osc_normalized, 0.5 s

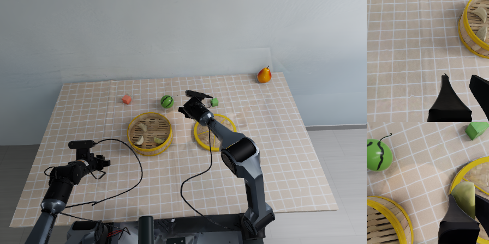R 470 -118 115, 43 -10 -90, -30 -95 -3, 28. L 248 292 167, 56 -2 -83, -2 -100 0, 34. Camera -89 -42 933, 54 -2 -84, -6 -100 -2

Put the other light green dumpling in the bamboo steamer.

[-0.029, 0.367, 0.073, -0.003, -0.059, 0.216, 1.00, 0.000, 0.000, 0.000, 0.000, 0.000, 0.000, 0.31]
